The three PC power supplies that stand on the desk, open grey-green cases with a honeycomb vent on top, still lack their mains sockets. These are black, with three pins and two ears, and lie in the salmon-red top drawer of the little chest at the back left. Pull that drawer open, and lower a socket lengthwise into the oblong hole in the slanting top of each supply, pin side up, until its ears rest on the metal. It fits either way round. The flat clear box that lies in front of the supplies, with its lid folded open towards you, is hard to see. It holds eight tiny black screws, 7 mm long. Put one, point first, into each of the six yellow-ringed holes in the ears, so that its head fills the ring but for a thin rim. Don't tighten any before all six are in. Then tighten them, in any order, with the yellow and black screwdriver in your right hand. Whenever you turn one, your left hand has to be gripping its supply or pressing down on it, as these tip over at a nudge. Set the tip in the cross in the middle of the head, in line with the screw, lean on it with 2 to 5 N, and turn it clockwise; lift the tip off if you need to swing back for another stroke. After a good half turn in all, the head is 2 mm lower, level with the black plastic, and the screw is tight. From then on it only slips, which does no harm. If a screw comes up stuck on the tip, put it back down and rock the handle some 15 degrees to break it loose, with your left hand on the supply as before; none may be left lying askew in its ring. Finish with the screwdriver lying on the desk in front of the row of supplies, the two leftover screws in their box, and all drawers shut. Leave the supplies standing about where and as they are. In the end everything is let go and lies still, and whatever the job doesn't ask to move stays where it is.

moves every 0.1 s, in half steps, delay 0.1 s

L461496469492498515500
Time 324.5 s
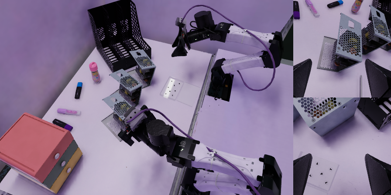C553 R533691467409541504510513599083 L483678357431516571565471570083

L421490438485494529500
L385494403478484535500
L370494392476480535500
L377486398476482533500
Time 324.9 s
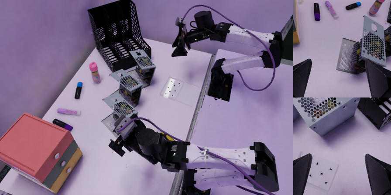C553 R533691467409541504510513599083 L471682345424519562558478578083

L378476400476482533500
L392458415480484534500
L401454425482486532500
L422458442484490527500
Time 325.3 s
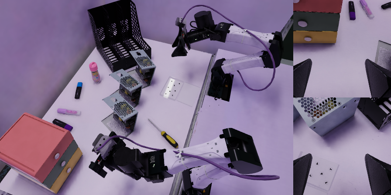C553 R533691467409541504510513599083 L453690328415523548546489588083

L433458450486492525500
L441458458489494522500
L448458462489494522500
L449458466491494519500
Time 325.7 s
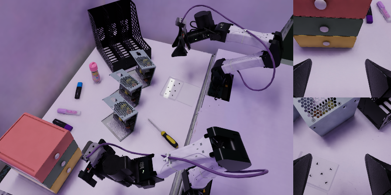C553 R533691467409541504510513599083 L446691322413524543543493590083

L452458467491494519500
L448458477493494519500
L446460483494494516500
L451460495496498516500
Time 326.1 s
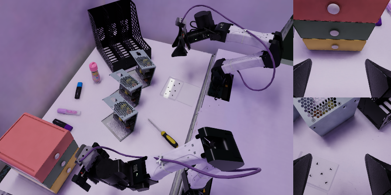C553 R533691467409541504510513599083 L441691318412524541541495591083

L455460504496500516500
L466458505496502516500
L474456505496502516500
L480456503496502516500
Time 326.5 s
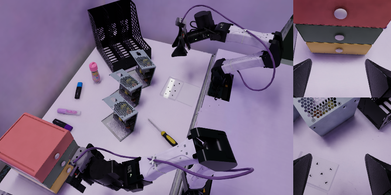C553 R533691467409541504510513599083 L437692318411524539540496592083

L482456503496500516500
L482458503496500516500
L482458503498502515500
L484460502497502513500
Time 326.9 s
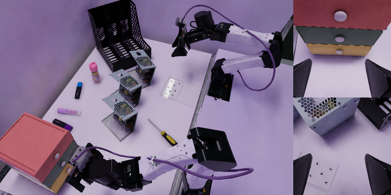C553 R533691467409541504510513599083 L436690318411522539540497592083

L489472499498500509500
L496490501
hold
L502506501
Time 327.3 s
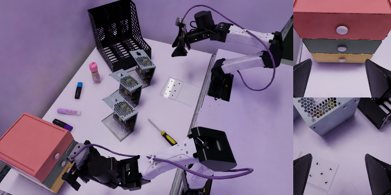C553 R533691467409541504510513599083 L434686318410518539540500592083

L502506499
L502506499
L502506499
L502506499
L502506499
L502506499
L502506499
L502506499
L502506499
L502506499
L502506499
L502504499
L502506499
L502504499
L478504512500500500460
L458502520500500500460
L445498527500500500464
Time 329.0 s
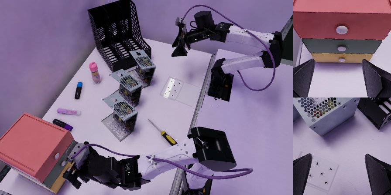C553 R533691467409541504510513599083 L434687319410520539540500592059

L440480524500500506492
L449466518500500508495
L456468514501498510500
L462472512502500508500
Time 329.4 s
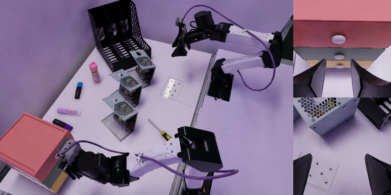C553 R533691467409541504510513599083 L427690323411522540541499591037

L470476512502500508500
L470472512502500508500
L472468512502500508500
L476468511502500508500
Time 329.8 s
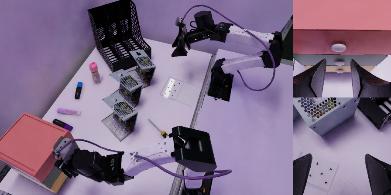C553 R533691467409541504510513599083 L423690324411523540541500591037

L480470512502500508500
L483476513504502507500
L485476512503502505500
L486474510504502507500
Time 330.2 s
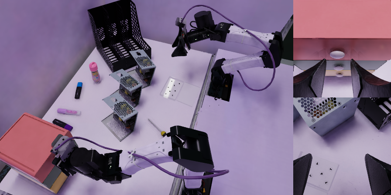C553 R533691467409541504510513599083 L421690326412522541542500591037

L488470507502500508500
L489470505502500508500
L489470505502500508500
L491470505502500508500
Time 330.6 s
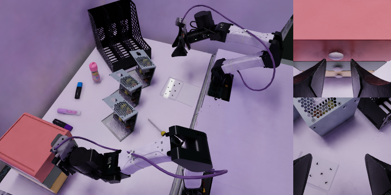C553 R533691467409541504510513599083 L421690326412522541542500591037

L490474503502500508500
L495484503
L496490501
L496490501
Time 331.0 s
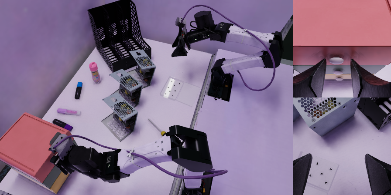C553 R533691467409541504510513599083 L420688326411521541542500591037

L496490501
L496490501
L498490501
L498492501
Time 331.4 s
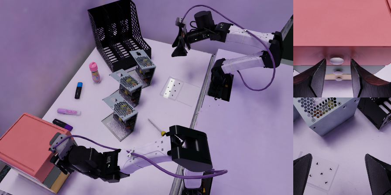C553 R533691467409541504510513599083 L420687326411520541542500591037

L498494501
hold
hold
hold
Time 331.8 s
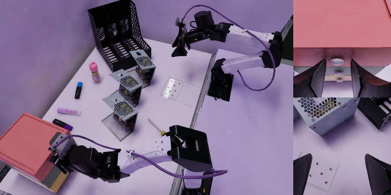C553 R533691467409541504510513599083 L420686326411518541542500591037

hold
L500500500499500498463
L500500500499500498463
L502502499499500498476
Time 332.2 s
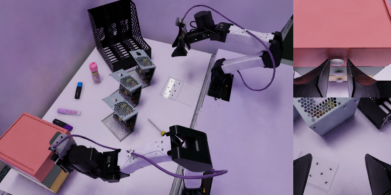C553 R533691467409541504510513599083 L420686326411518541542501591021

L502502501499502498480
L502502501499502498480
L502502501499502498480
hold
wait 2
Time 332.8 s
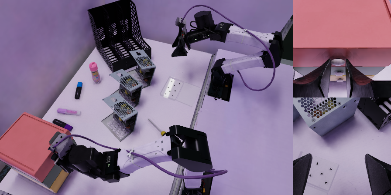C553 R533691467409541504510513599083 L420686326411519541542500591021

hold
L508502500
L516502498
L537504492502504499490
L556504485501506498490
L585508479501508498490
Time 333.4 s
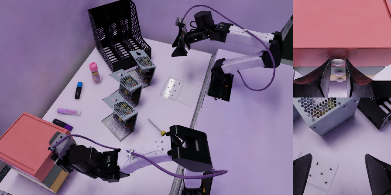C553 R533691467409541504510513599083 L421686326411519541542500591021

L603510474501510496490
L594510479501510496490
L594512481503510495490
L596514480503510495490
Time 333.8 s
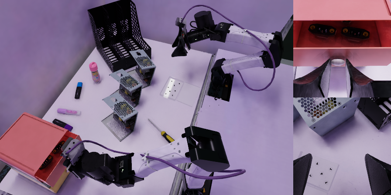C553 R533691467409541504510513599083 L432686321411520541542500591021

L598516480503510495490
L600514479503510495490
L591514484503510495490
L581514486503510495490
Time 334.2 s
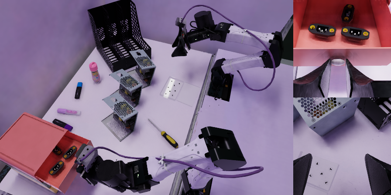C553 R533691467409541504510513599083 L443686316411520542542500591021

L567514494503510495490
L555514498503508497490
L549514499504508499490
L547512498504506499490
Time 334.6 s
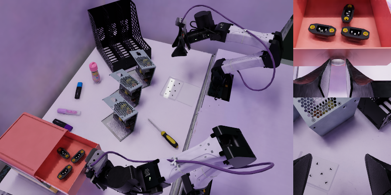C553 R533691467409541504510513599083 L451686312411521542543500591021

L541510499504506499490
L537508500504506499490
L532510502504506499490
L527508501502504501490
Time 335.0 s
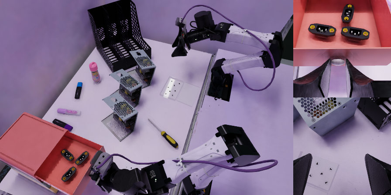C553 R533691467409541504510513599083 L454686311411521542543500590021

L524504498503502503490
L524502496503500503490
L520502497
L516500498
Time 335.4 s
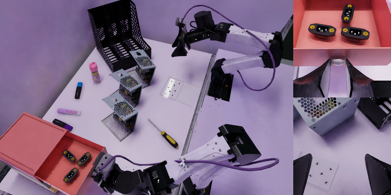C553 R533691467409541504510513599083 L456686310411520542543500590021

L512502499
L512502499
L512502499
L512502499
L511500501
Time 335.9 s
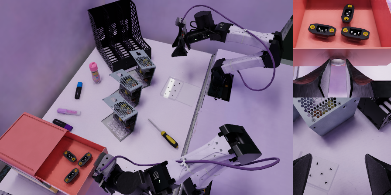C553 R533691467409541504510513599083 L456686310411520542543500591021

L507500502
hold
hold
hold
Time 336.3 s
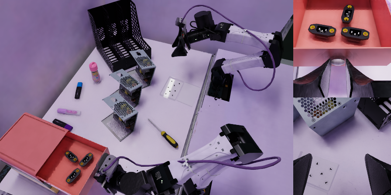C553 R533691467409541504510513599083 L458686309411519542542500591021

hold
hold
L499500502500500500518
L499500502500500500518
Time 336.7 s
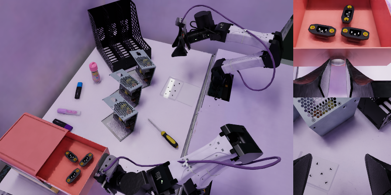C553 R533691467409541504510513599083 L458686309411519542542500591021

L499500502500500500517
L499508496
L498516494498496494500
L498518494498496494500
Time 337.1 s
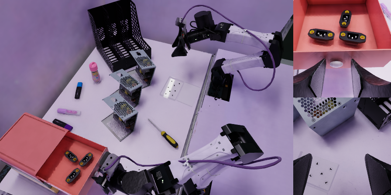C553 R533691467409541504510513599083 L458684310411516543544501590038

L498516494498496494500
L498516494498496494500
L498516494498496494500
L551504497509500479500
L603492499519502464500
L595432493525490460500
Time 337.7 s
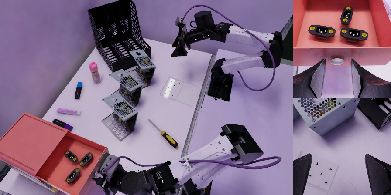C553 R533691467409541504510513599083 L460686309411520541542497591038

L562370494524478467500
L485370504529466461500
L433410504536452449500
L403478508539444438500
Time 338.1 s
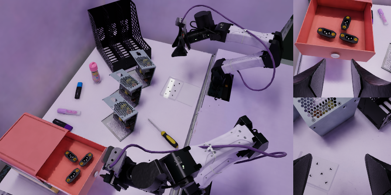C553 R533691467409541504510513599083 L464661308409525533531486594038

L392526498537436430500
L411550493530430434500
L430540492519426441500
L447528487511424449500
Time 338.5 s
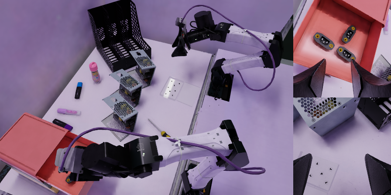C553 R533691467409541504510513599083 L446669311417554517497467594038

L454532483505422451500
L475542476498420453500
L488544472490420455500
L504536468481422460500
